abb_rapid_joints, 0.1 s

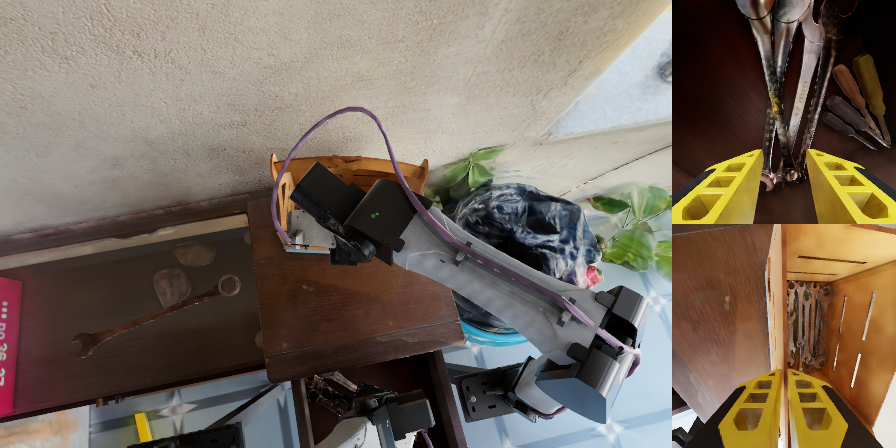R joints 43 109 98 -65 7 -36, 318 -40 149, 26 9 -96, 95 -21 24, 5. L joints -88 120 62 -30 2 34, 8 -25 -70, -3 -2 -100, -85 52 2, 39. Camera 141 6 758, 31 -6 -95, -19 -98 0
T_ROB_R: MoveAbsJ [43.1,108.8,98.0,-64.6,6.8,-36.1], vmax, fine, tool0;
T_ROB_R: g_MoveTo 5.0;
T_ROB_L: MoveAbsJ [-87.9,120.0,61.5,-30.4,1.9,33.5], vmax, fine, tool0;
T_ROB_L: g_MoveTo 39.1;

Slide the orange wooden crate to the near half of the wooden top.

T_ROB_R: g_MoveTo 0.0;
T_ROB_L: MoveAbsJ [-88.3,121.4,62.3,-28.5,1.4,29.0], vmax, fine, tool0;
T_ROB_L: g_MoveTo 31.3;
